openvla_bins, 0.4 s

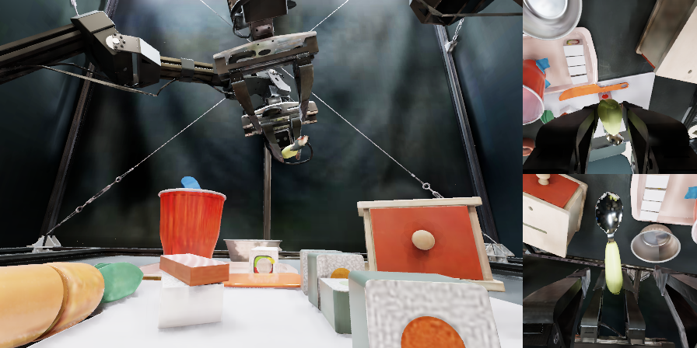R 30 -83 353, 23 97 10, -97 23 1, 62. L 49 -34 404, 16 83 -53, 98 -20 -3, 20. Camera 57, 2 -96 27

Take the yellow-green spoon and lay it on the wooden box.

139 157 135 128 118 128 255 128 128 128 128 128 128 0
